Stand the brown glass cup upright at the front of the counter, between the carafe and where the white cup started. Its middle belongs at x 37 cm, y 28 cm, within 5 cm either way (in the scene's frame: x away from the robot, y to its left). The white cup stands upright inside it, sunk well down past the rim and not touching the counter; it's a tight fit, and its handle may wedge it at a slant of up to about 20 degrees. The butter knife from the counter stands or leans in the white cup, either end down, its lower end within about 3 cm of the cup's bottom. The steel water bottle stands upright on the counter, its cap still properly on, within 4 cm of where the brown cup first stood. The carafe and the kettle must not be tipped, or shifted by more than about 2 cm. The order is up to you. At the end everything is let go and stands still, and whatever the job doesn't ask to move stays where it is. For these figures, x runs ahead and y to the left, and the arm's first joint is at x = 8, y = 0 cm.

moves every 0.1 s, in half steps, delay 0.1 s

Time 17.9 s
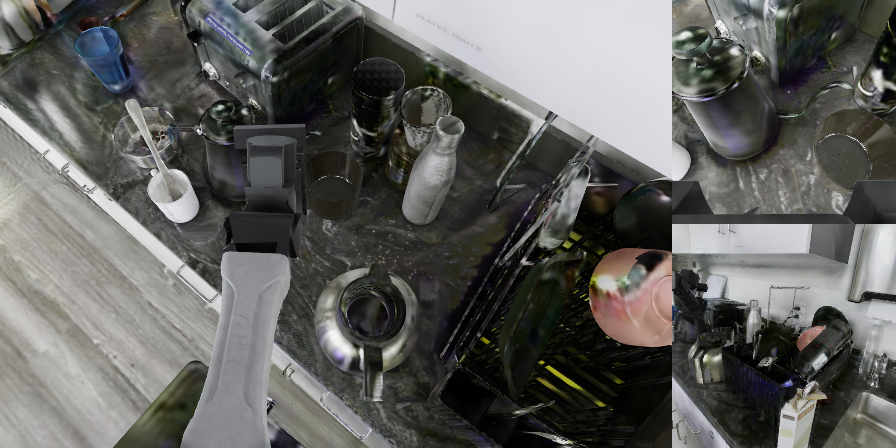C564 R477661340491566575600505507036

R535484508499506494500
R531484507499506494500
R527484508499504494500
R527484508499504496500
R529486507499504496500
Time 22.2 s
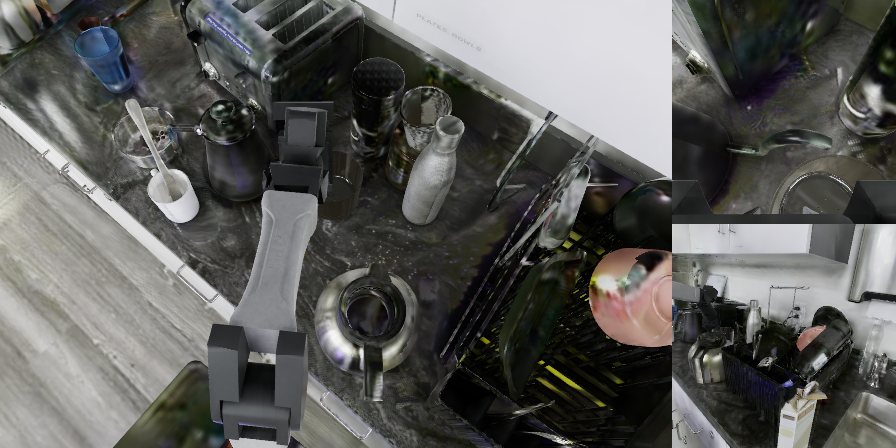C564 R487678361498570572600501502036

R496508499
R501506498
R501506498
R501504498
R501504498
R501506498
R501504498
R501504498
R501504498
R501504498
R501504498
R501504498500498500463
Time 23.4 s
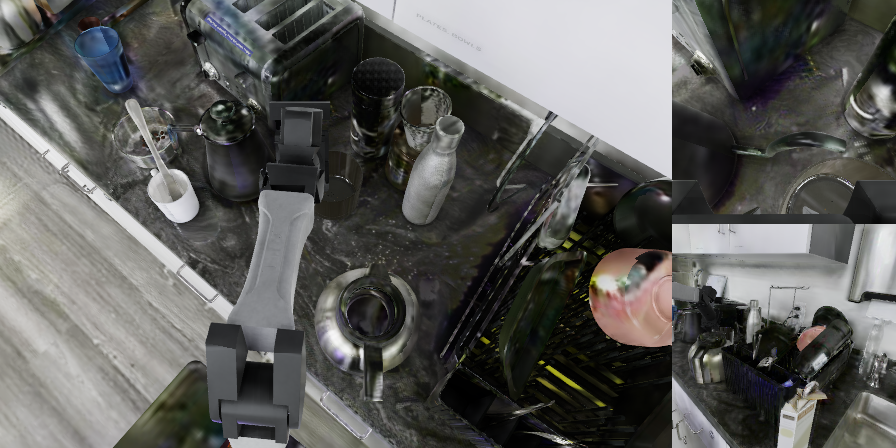C564 R486678362498570572600501502036

R501504498500498500463
R501502498500498500479
R502498500500500498493
R502498500500500500493
R502498500500500500493
R499482494
R494468491
R482456468
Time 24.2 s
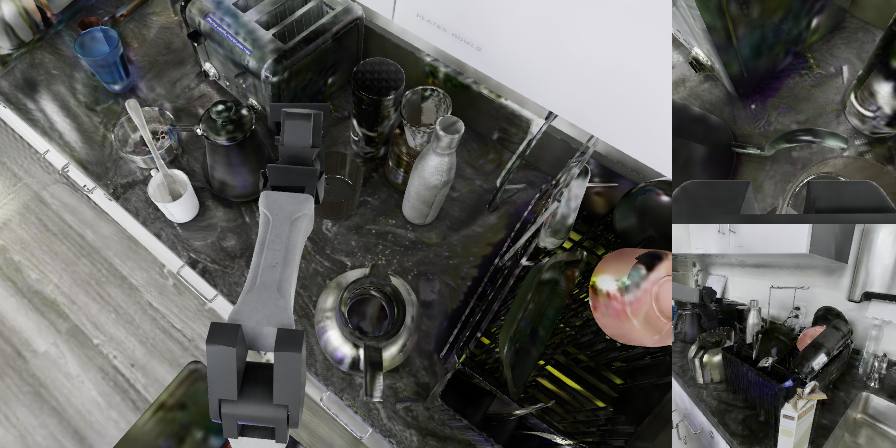C564 R486679361498570571600501502006

R468442448
R464440445
R452430442506500500494
R448426439510500500494
R452424440510502500494
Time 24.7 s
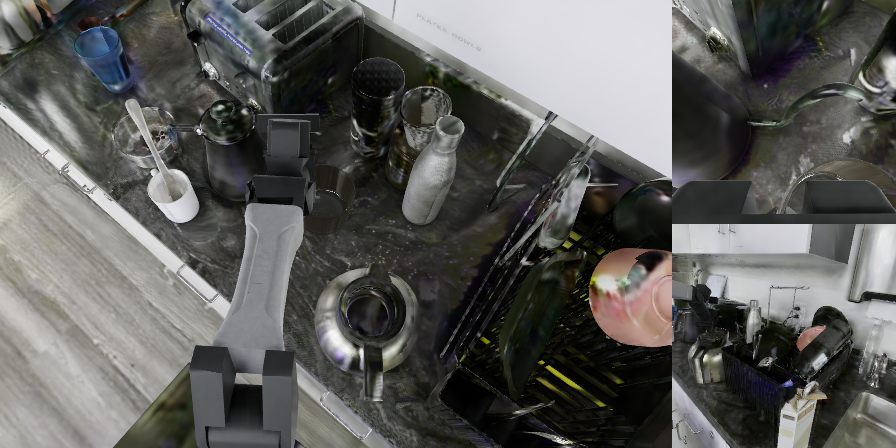C564 R481677352497573568600501503006

R450422440512508499494
R448426441512514497494
R443436436509518496494
R439448437509518496494
R443456436510518498494
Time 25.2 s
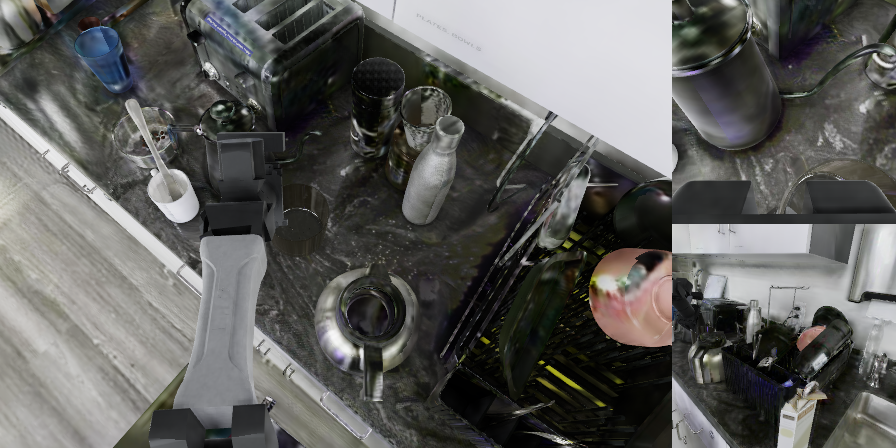C564 R469672339501574567600499500006

R447462435510518498494
R466462453510516500494
R466472455510514500494
R463484452510512500494
R467484461510510500494
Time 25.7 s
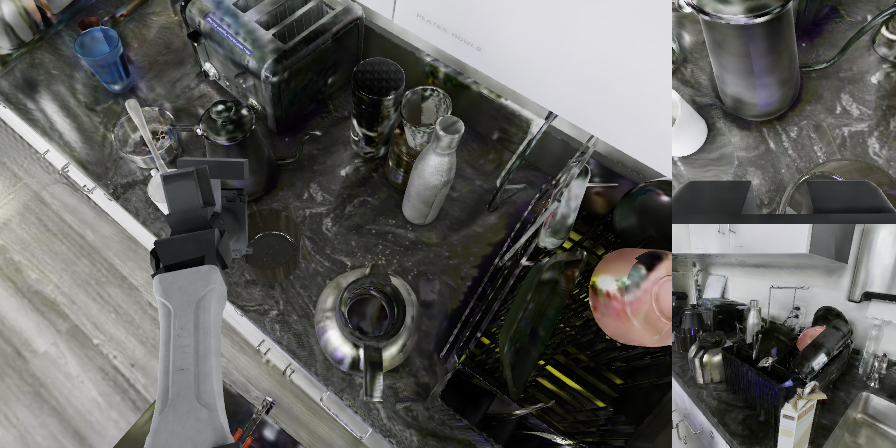C564 R459673328507575566600496494006

R479494481513508503494
R493504498515508502494
R501510498513506501494
R499510496511504501494
R497496497509502502494
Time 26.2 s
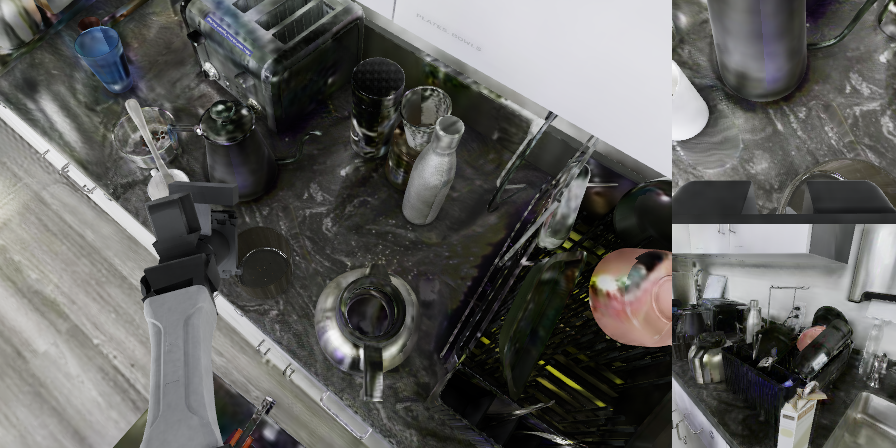C564 R456679324510573568599495491006

R496496493
R494498491
R494498491
R494498491500500502524
R494498491500500502524
R494496493500500502521
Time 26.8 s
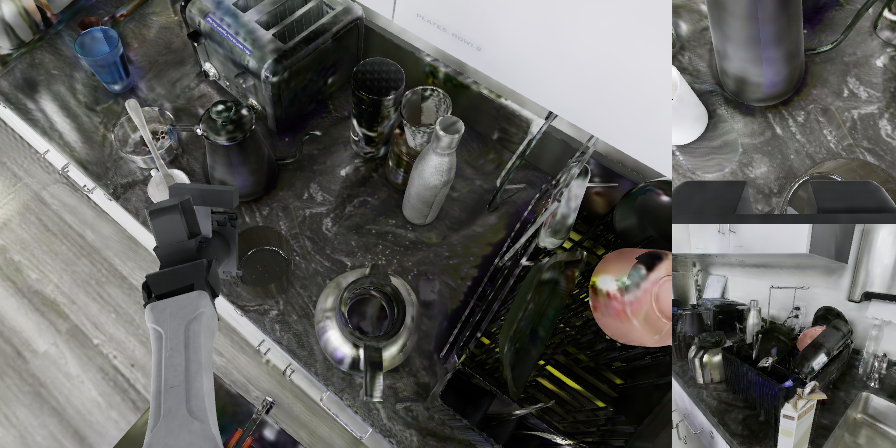C564 R456680324510572569599495490019

R494484501
R497482503
R499482502
R496456509509500502500
R494430518511500503500
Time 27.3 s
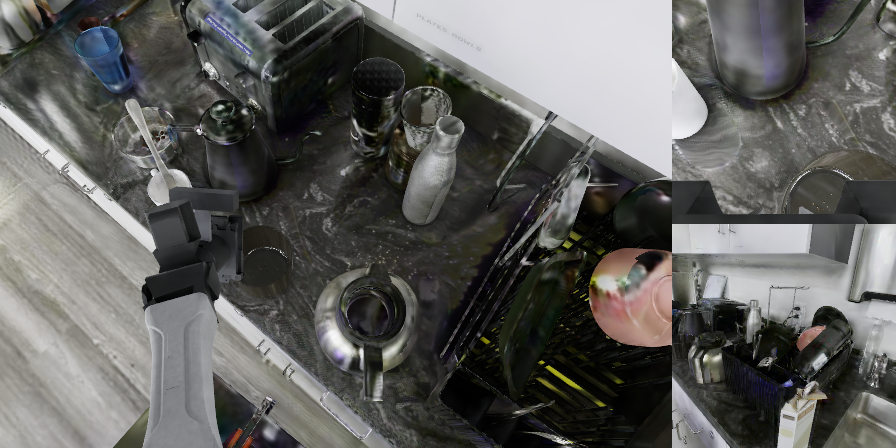C564 R456681323510572568599495490030

R492400518511500503500
R491376521514500505500
R473390499510502506500
R456412480504506507500
R457444478501506506500
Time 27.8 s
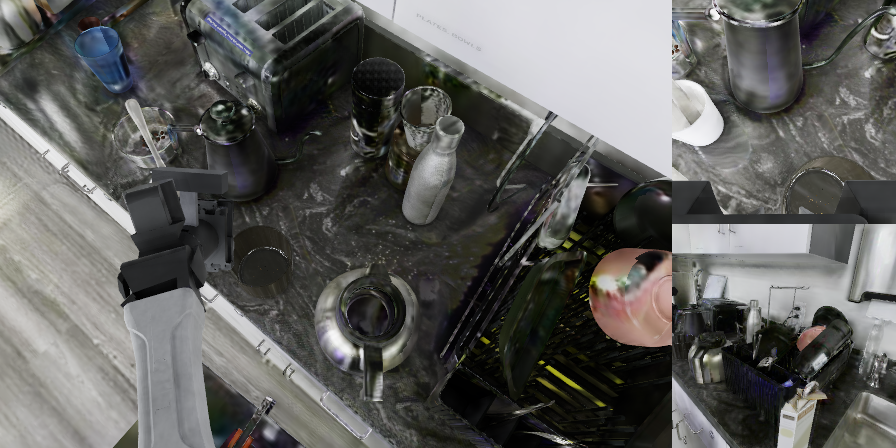C564 R453665321509573568599496491030

R455466476500510506500
R457480468498512507500
R453484462497512505500
R464482478501512506500
R472476486503512505500
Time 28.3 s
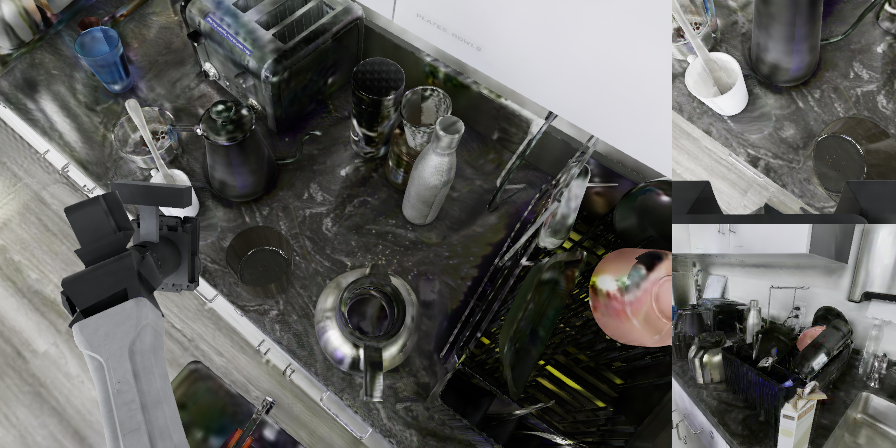C564 R443663311509578562599497489030

R477476491503512505500
R475480490501510506500
R476484494501508506500
R481486497501508504500
R484488500502506501500
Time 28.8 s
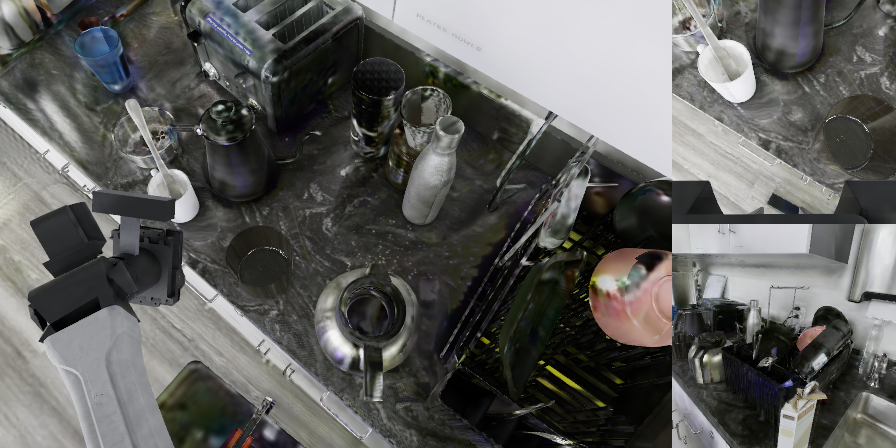C564 R439661306511579560599498485030

R484490502
R484494502500504502500
R485494500
R486492503
R487494507
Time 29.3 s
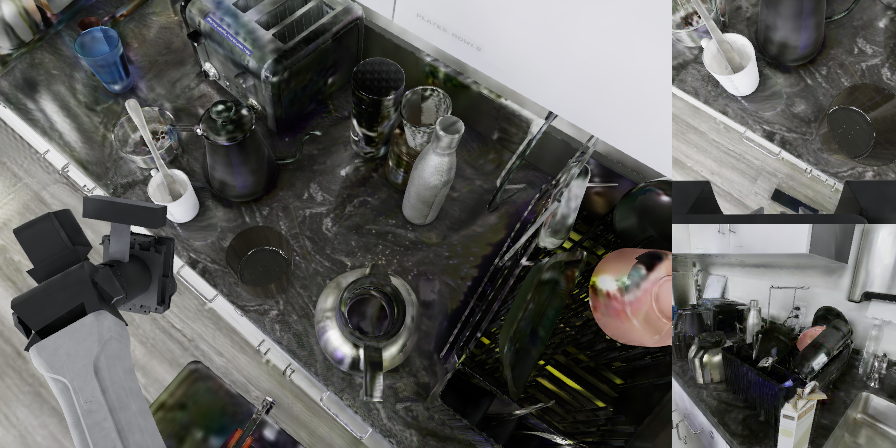C564 R436661303511580559599499483030

R493492512
R495494514
R497494513
R497494513
R497498511
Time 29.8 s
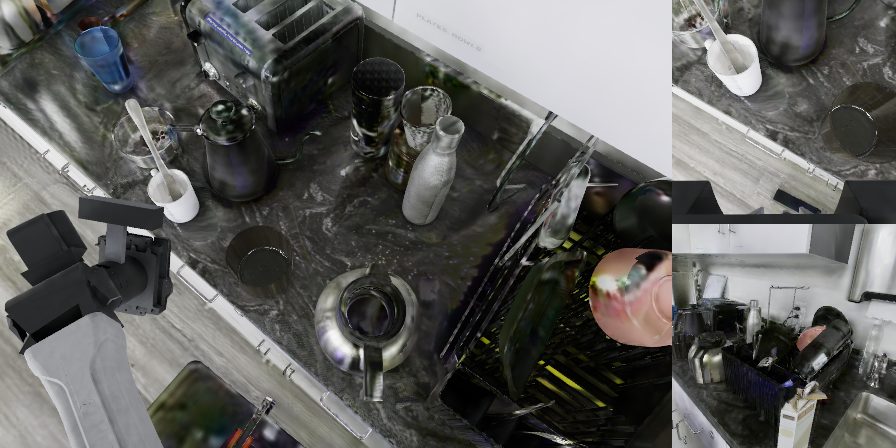C564 R435660303510580560598500482030

R498504507
R499508504
R500504502
hold
hold
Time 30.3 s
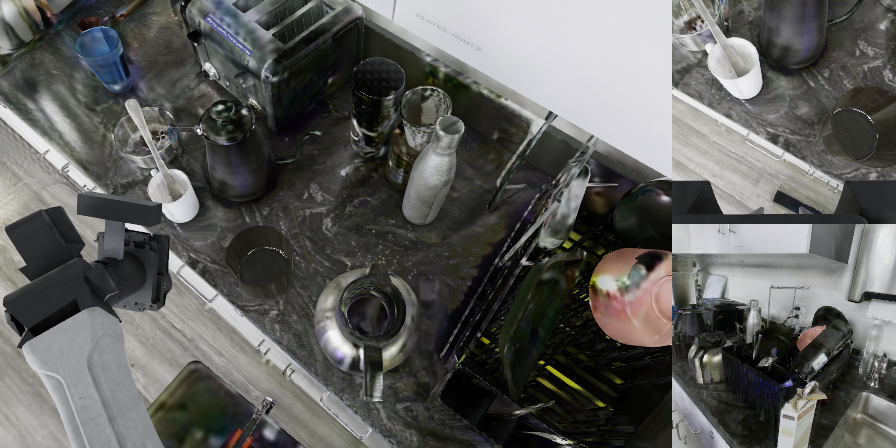C564 R435660304511580560598500482030

hold
R493502529502490500500
R484506558506478500500
R480510567506472500500
R482514568504464499500
R479512573504458499500
R478508567504460501500
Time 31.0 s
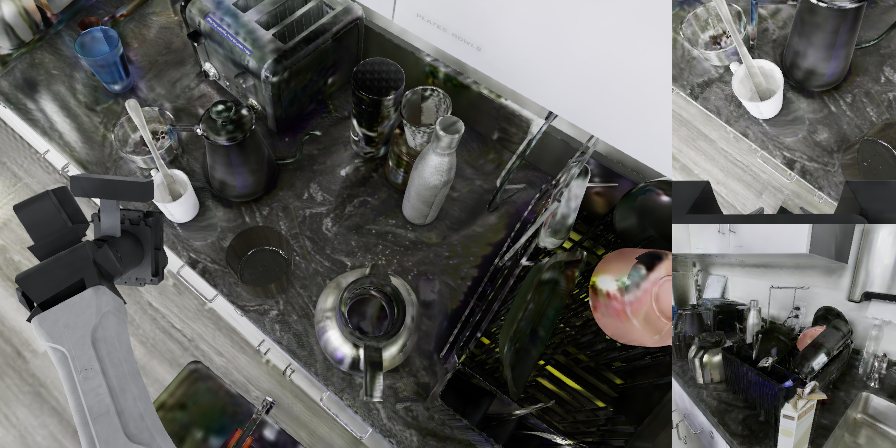C564 R431661316503576565600501494030

R475512566504456499500
R472512569506454500500
R473510566506458500500
R475512566506456499500
R471510573506454500500
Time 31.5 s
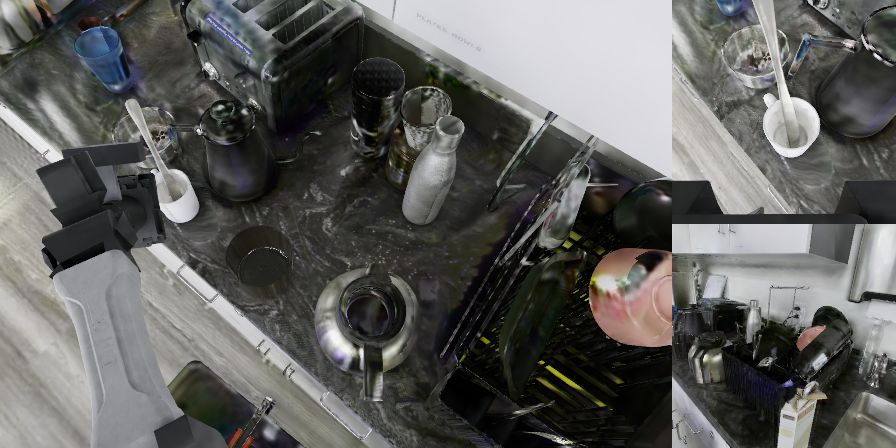C564 R426663330488572568599501516030

R472508569509458502500
R474518568509458502500
R473522566506458500500
R480520552504466501500
R485530539504474501500
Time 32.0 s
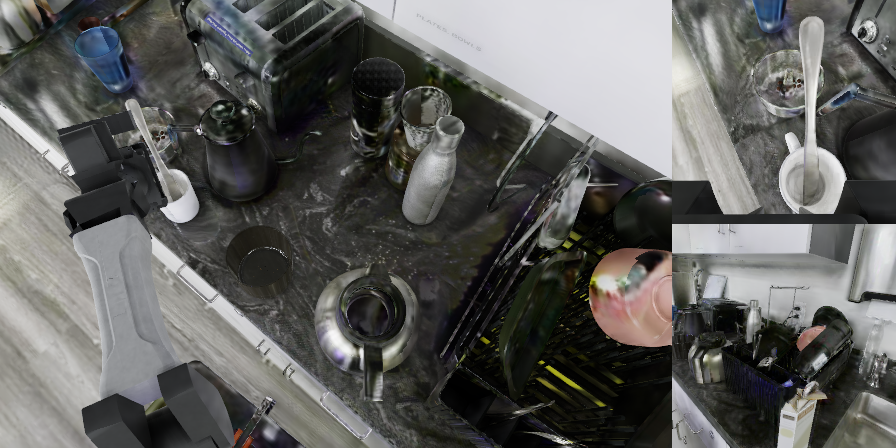C564 R420666345472569567593501538030

R487532530504480501500
R488534528502484501500
R496530517500488500500
R500526515500492502500
R501522514
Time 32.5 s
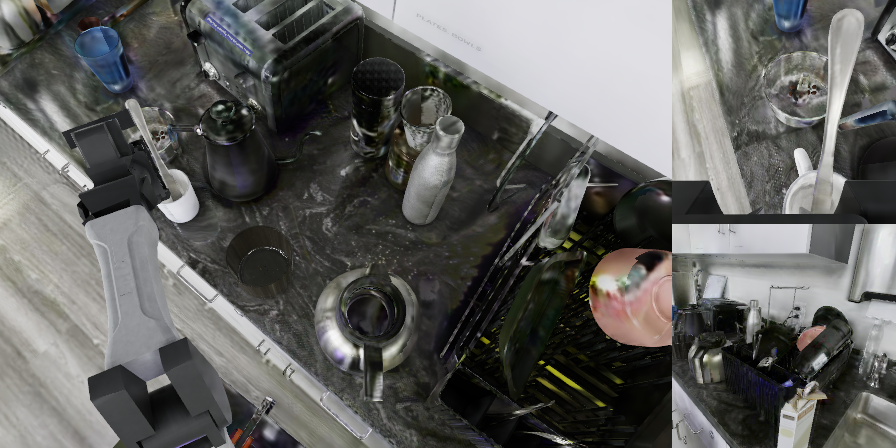C564 R417672349466568565589500546030

R503526512
R505536505
R507546502493496498500
R507550502493496498500
R507554502493496498500
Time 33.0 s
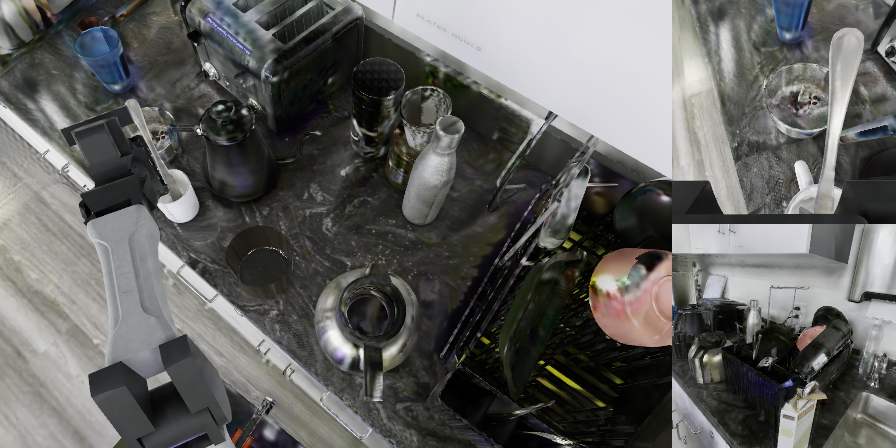C564 R416671352464565567588500547030

R508548500493498498500
R509544496493498498500
R511540495493498498500
R511538493493498498500
R511536493493498498500
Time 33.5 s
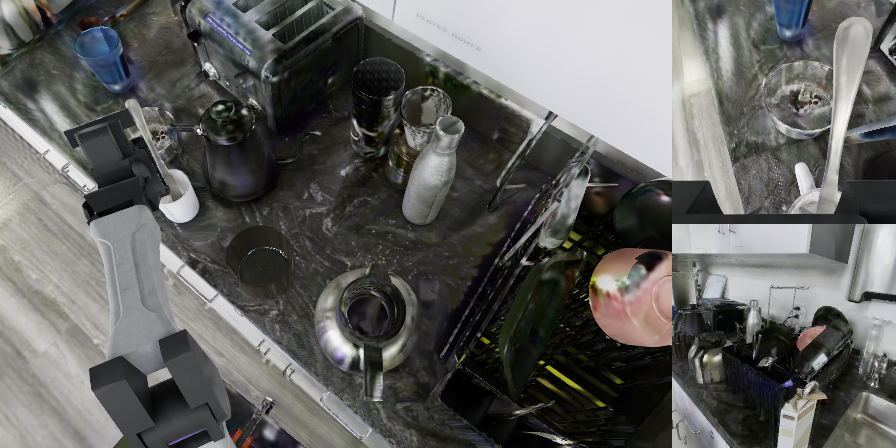C564 R416673352464565567588500547030

R511534495493498498500
R509526496493498498500
R506516499
R503510497
R499506496
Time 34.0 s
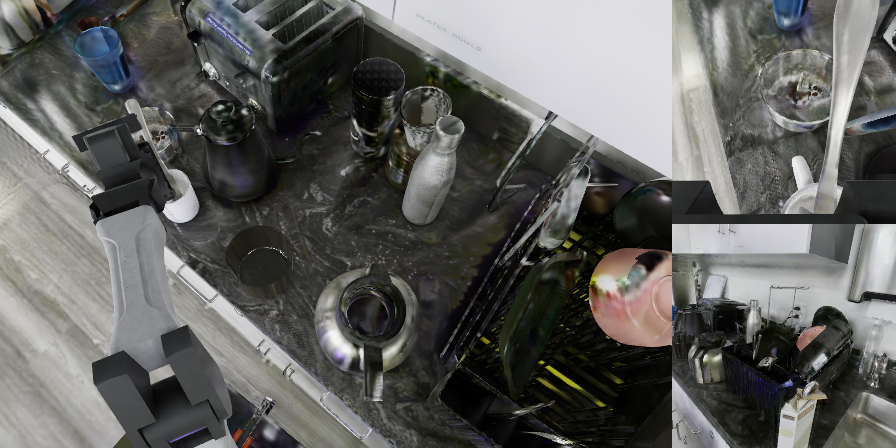C564 R417677352465567565588500547030

R500504498
hold
hold
hold
hold
hold
